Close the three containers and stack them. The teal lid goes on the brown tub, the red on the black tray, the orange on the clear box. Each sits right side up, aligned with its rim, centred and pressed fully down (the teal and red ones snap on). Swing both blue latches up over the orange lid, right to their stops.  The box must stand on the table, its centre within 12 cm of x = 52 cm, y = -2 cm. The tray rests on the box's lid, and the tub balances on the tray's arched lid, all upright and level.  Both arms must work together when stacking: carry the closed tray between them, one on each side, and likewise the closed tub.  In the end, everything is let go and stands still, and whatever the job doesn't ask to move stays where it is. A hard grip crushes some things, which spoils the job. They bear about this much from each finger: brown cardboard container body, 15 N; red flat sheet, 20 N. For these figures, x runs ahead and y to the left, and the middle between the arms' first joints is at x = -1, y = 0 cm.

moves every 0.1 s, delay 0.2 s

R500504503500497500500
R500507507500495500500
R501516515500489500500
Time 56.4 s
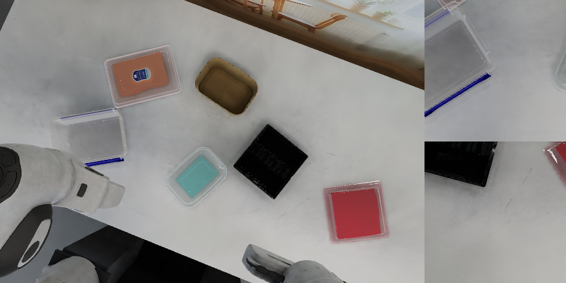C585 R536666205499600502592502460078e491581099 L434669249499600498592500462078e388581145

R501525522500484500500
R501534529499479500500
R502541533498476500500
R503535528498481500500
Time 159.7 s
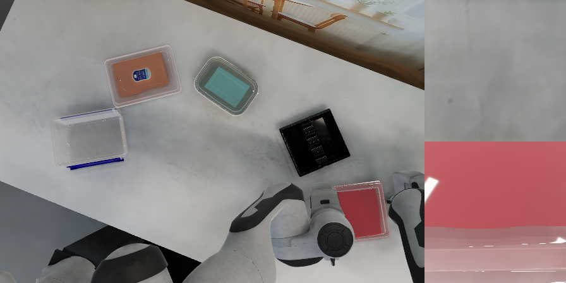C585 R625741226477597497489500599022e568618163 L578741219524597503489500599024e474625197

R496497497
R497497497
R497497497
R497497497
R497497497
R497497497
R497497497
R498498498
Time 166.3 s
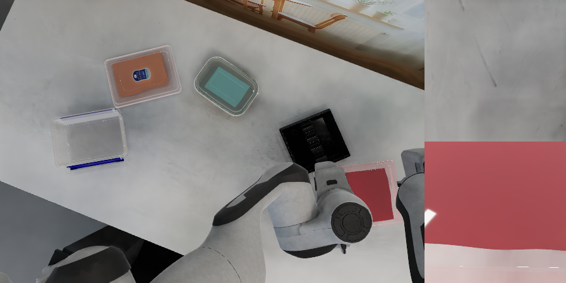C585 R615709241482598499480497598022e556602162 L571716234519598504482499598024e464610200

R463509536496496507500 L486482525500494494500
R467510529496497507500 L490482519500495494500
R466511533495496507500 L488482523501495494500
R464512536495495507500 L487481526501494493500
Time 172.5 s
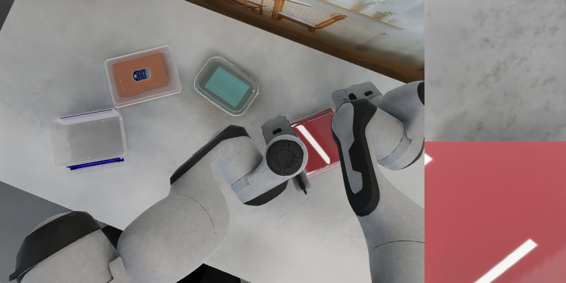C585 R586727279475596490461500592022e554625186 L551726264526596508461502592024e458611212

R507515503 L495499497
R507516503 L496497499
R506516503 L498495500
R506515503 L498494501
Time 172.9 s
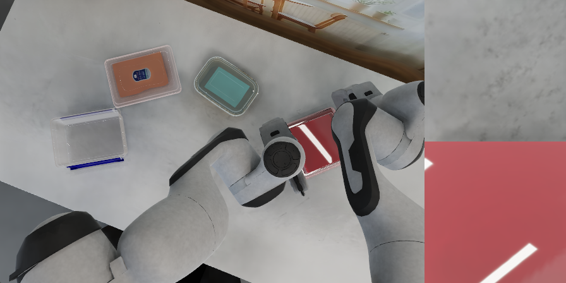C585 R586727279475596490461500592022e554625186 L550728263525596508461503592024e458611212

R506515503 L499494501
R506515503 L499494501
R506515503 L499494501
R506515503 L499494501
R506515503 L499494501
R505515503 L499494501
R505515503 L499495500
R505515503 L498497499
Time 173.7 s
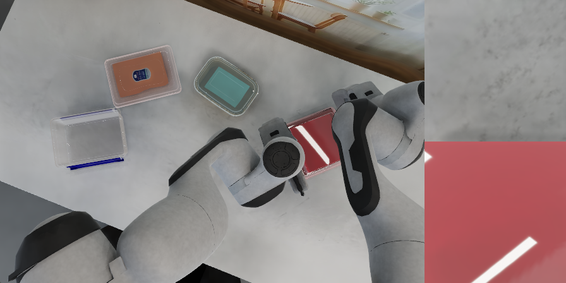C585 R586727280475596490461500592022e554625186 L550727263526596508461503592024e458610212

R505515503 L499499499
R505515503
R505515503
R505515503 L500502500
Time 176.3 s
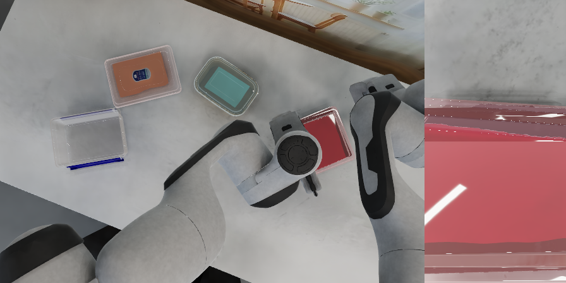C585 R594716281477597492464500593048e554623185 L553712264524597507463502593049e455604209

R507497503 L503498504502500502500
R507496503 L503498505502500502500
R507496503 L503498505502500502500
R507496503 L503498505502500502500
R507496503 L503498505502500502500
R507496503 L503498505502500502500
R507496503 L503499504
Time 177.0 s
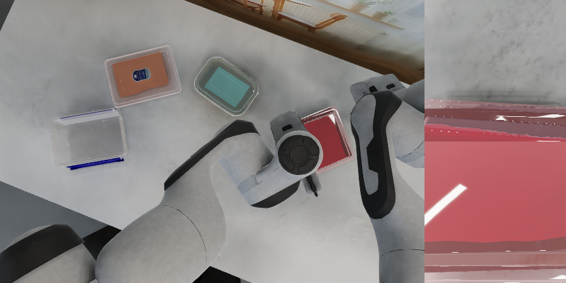C585 R594716281477597491464500593048e554624185 L553712264524597507463502593049e455604209

R507496503 L503500503
R505498503 L503501501
R502499503 L502502500
R500500503 L502503500
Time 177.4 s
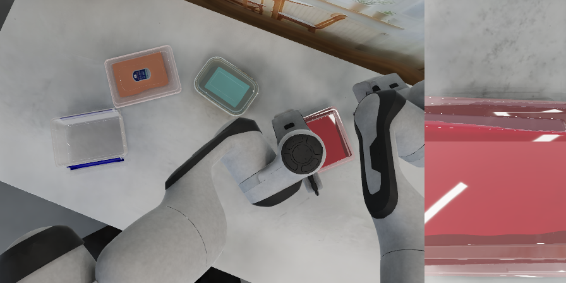C585 R596715281477597491463500593048e555624185 L554711265523597508464501593049e455604208

R499500502 L502503501
R498500502 L502503501
R498500502 L502503501
R498500502 L502503501
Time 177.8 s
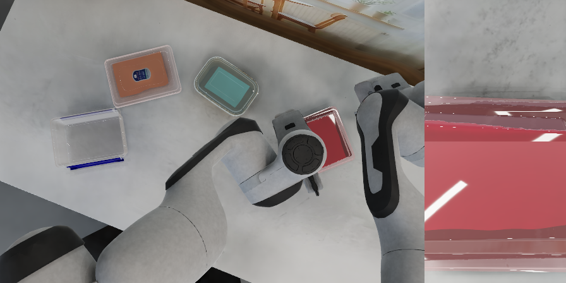C585 R596715281477597491463499593048e555625185 L554711265523597508464500593049e455604208

R498500502 L502503501
R498499502 L502503500
R498499502 L502503500
R498499502 L502503501
R498499502 L501503501
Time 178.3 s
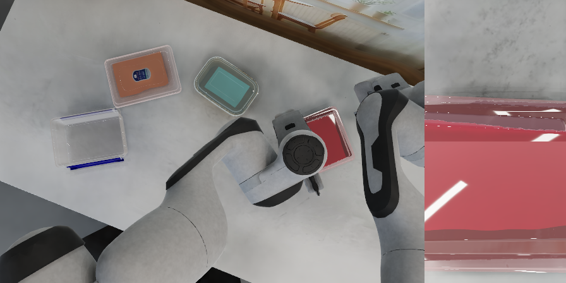C585 R596715282477597491462499593048e555625185 L554711264522597509463500593049e455604208

L501502501
L501502501
L501502501
L501502501
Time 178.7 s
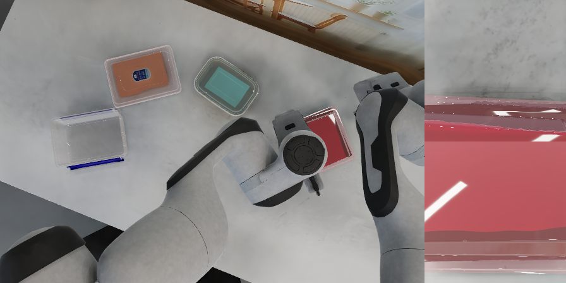C585 R595715282477597491462499593048e555625186 L554711264522597509463500593049e455605208

hold
hold
hold
hold
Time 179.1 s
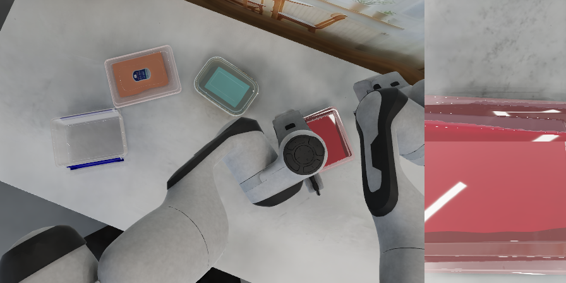C585 R595715282477597492462499593048e554625186 L554711265522597509463500593049e455605208

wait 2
R500503499 L498503498502500500496
R500505499502500500500 L495507497
R500510498504500501495 L491514495505500501489
R500514497506500502495 L487521492506500502500
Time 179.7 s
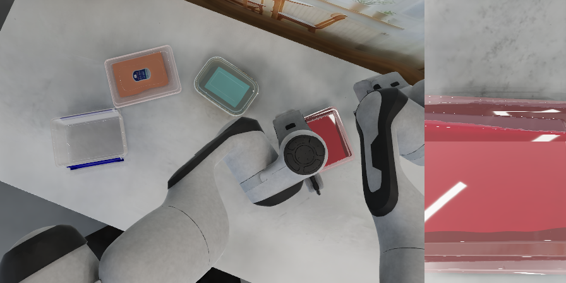C585 R595715282477597491462499593048e555625186 L554712265521597509463499593040e456605208

R500519496508501502493 L483526490508500502485
R500521494509501503493 L481529487508501502500
R498523493508501502493 L483528489506501501490
R496522494507501502493 L486526492505500500500
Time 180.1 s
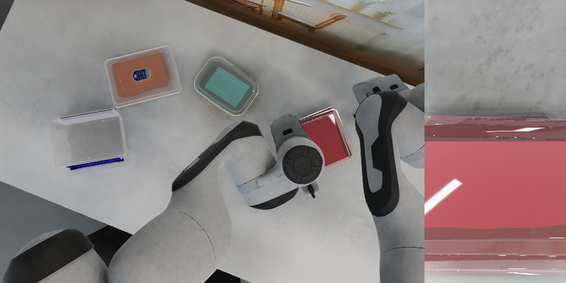C585 R596719282475597496462494592032e556626185 L551718263518597516463492593018e458607206

R495519496506501501494 L489521495503500499500
R494512498505501501493 L492513498
R494510499504501501507 L494511498
R494509499503500501500 L496509499
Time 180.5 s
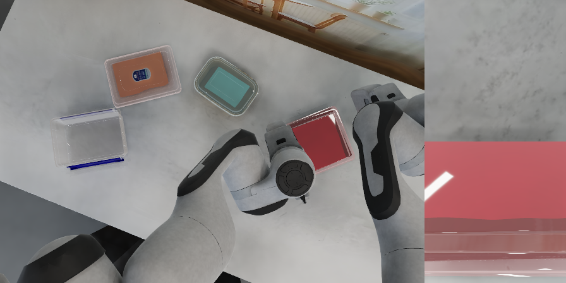C585 R596726280473596499463490592022e557627184 L549726262517597519464489593020e461609205

R495509499 L496509499
R495510499503500500500 L497510499
R496508500503501500500 L498508499
R496508500503501500500 L499508500
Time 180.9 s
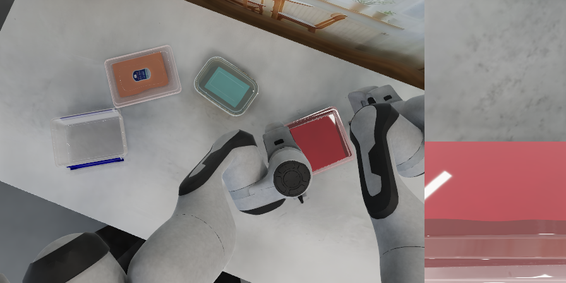C585 R595728280472596499463490592022e558628184 L548728261517597519464488593020e462610205

R496508499 L500508500
R496507499 L500506500
R497505499 L501504501
R497503499 L501502501
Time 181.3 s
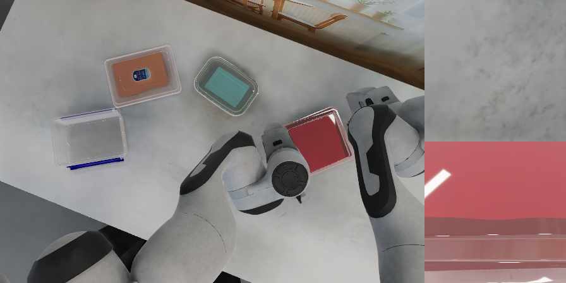C585 R595730280472596500463489592022e558629185 L548731261517597519464488593020e462611205

R497501499
R497500499
R497500499
R497500499
R497500499
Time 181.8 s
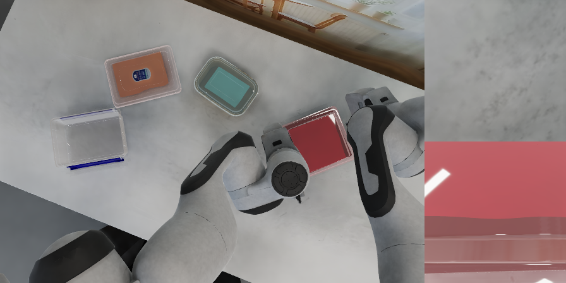C585 R595731280472596500463489592022e558630185 L548731261517597519464488593020e463612206

R497500498
R498499497
R499497497
R500496497
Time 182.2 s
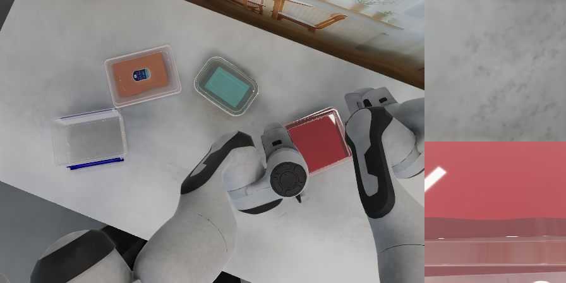C585 R594732281472596503464487592022e559629184 L549731262518596520464488592020e463612206

R500496498
R500497499 L498500499
L498500499
L498500499
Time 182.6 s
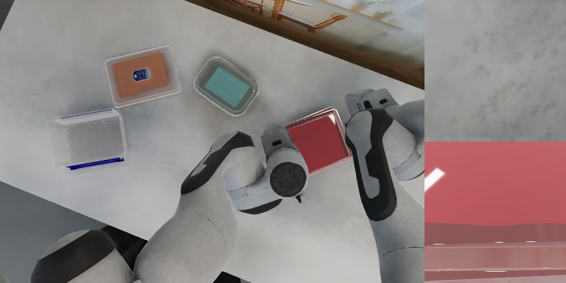C585 R594731280472596503464487592022e559628183 L549731262518596520464488592020e463612206

L498500499
L498500499
hold
hold
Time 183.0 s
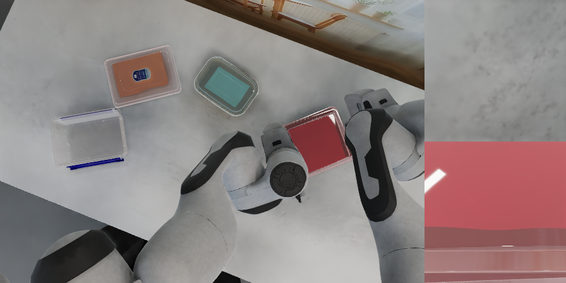C585 R594731280472596502463487592022e559628183 L549731262518596520464488592020e463612206

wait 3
R499501500 L501498500
R498501500 L503498501
R496501499 L504498501
R495501499 L506498502
R494501498 L507498503
R493500498 L509498503
R493499498 L510498504
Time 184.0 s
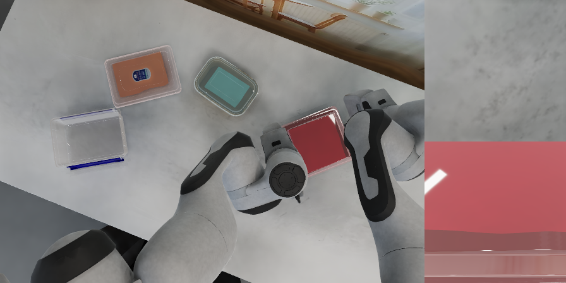C585 R593732279472596502463487592022e559628183 L548732261518596520464488592020e463612206

R492498498 L511499504
R494497498 L509500504
R495496498 L508501503
R497496499 L507502503
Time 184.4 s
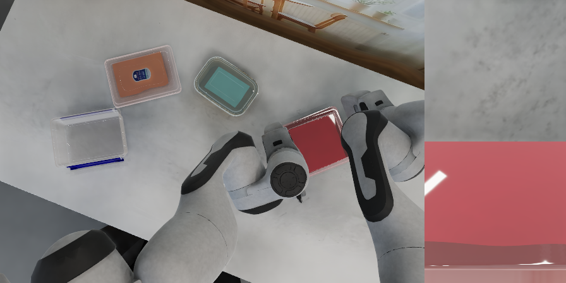C585 R592732279472596502463487592022e559628183 L550731262519596520464488592020e463612206

R497496499 L506503503
R498496499 L506503503
R497496499 L506503503
R497496499 L506503503
R497497499 L506503503
R498497499 L506503502
R497497499 L505502502
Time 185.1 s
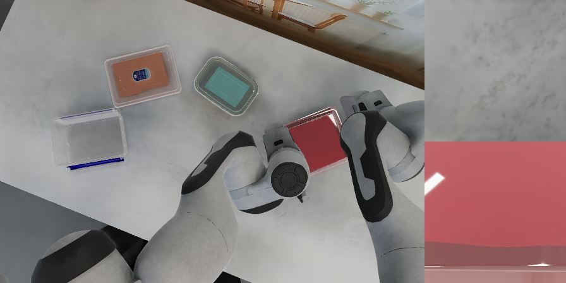C585 R592732279472596502463487592022e559627183 L550731262519596520464488592020e463612206

R497497498 L505501502
R497497498 L504500501
R496498498 L504500501
R496498498 L504500501
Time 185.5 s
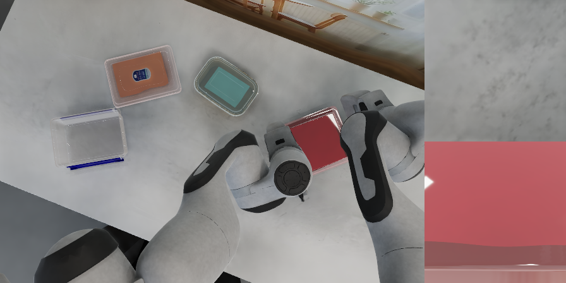C585 R592732279473596503463487592022e559627183 L550731262518596520464488592020e464613206

R496498498 L504500501
R496498498 L504499501
R496498498 L504499501
R496499497 L503499501
R496499497 L503499501
R496499498 L503499501
R496500498 L504499501
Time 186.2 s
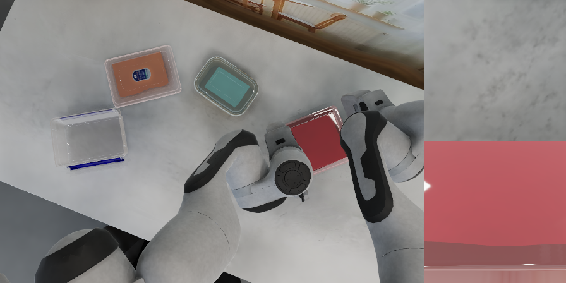C585 R592731279473596503463487592022e559627183 L550731262518597519464488592020e464613206

R496500498 L504499501
R496501498 L504499501
R496500498 L504499501
R496500499498500500500 L504498501
R496500499 L504498501499500499500
R495500499498499500500 L503498500
R495500499497499500500 L503498500498500498500
R495500499497499500500 L503498500497500498500
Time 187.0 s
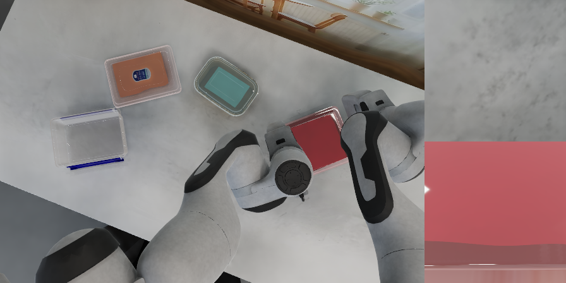C585 R593731279473596503464488592022e558626183 L551732263517597519464488592020e464613206

R495500499496499500500 L503498500497499498500
R494500499496499500500 L503497500497500498500
R495500499496499500500 L503497500497500498500
R495500499495499500500 L503497500497500498500
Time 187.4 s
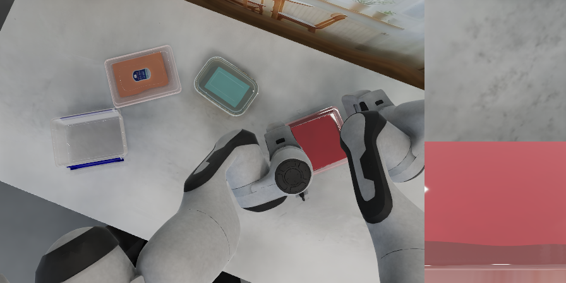C585 R592731279474597502464488592022e558626183 L551732263518597518463489592020e463614207

R495499499495499500500 L503496500497500498500
R495499499495499500500 L503496500497501498500
R495499500495499500500 L503496501497501498500
R495499500495499500500 L503495501497501498500
